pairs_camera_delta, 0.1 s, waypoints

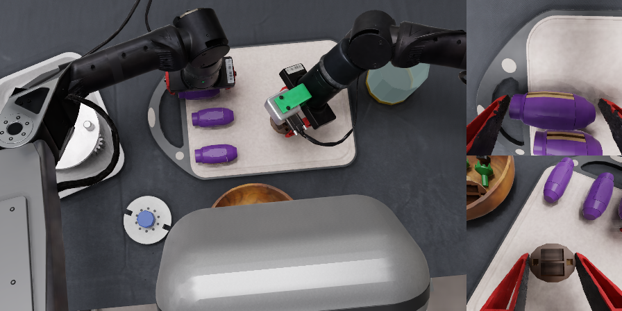R 89 -63 1001, -50 45 74, -53 -83 15, 46. L -59 -120 1045, -6 18 98, 99 -10 8, 91. Camera 1038, 0 -17 -99

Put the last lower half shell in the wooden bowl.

R: position x=-30 y=+99 z=-48 rotation rx=-1.8 ry=-3.9 rz=-1.2 grip=-20 | L: position x=+0 y=+0 z=+0 rotation rx=-0.1 ry=+0.7 rz=+0.0 grip=+1
